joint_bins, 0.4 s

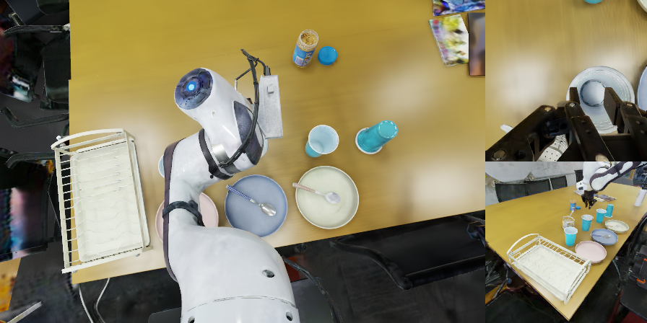R joints -15 22 6 -102 -28 129 -74, 658 -177 206, 7 -36 -93, -98 16 -13, 31. Camera 433 -97 864, 22 -3 -98, -22 -98 -2

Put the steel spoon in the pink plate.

139 150 130 163 123 118 123 93
